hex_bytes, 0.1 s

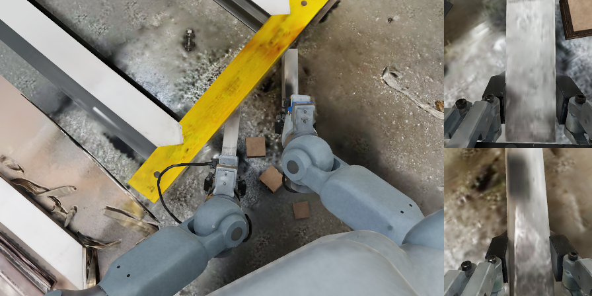R 165 1292 327, 1 85 52, 100 0 -1, 32. L 12 1299 188, 5 89 46, 99 0 -11, 33. Camera 1331, 0 98 19, 100 0 0

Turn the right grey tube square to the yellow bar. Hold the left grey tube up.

8067FF7FA800800800FFF800800800800800800FFF
